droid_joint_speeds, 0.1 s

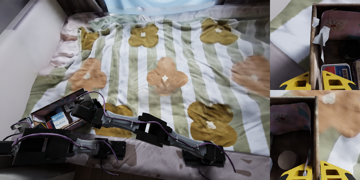R joints 76 149 128 -18 34 28, 246 369 116, 69 49 -52, 55 -83 -5, 4. L joints 93 94 55 -16 42 48, 88 635 129, 65 46 -61, 55 -83 -4, 7. Camera -1 9 792, 42 12 -90, 5 -99 -11

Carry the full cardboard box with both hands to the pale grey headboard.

[0.00, 0.02, 0.06, -0.04, -0.01, 0.00, 1.00, 0.01, 0.00, 0.00, -0.01, 0.00, 0.01, 1.00]
